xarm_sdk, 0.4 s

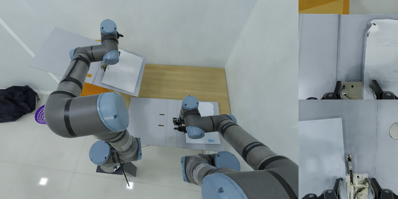R 238 -127 50, 0 0 -100, 1 100 0, 51. L 577 378 306, 29 35 -89, -1 -93 -37, 51. Camera -136 -15 1004, 50 12 -86, 10 -99 -7
right.set_servo_cartesian([238.0, -126.7, 50.4, 180.0, 0.2, 179.6])
right.set_gripper_position(491)
left.set_servo_cartesian([576.6, 378.1, 306.3, -157.5, -15.4, -6.9])
left.set_gripper_position(492)

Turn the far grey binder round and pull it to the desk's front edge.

right.set_servo_cartesian([230.6, -124.7, 48.5, 180.0, 0.1, 178.3])
right.set_gripper_position(95)
left.set_gripper_position(102)
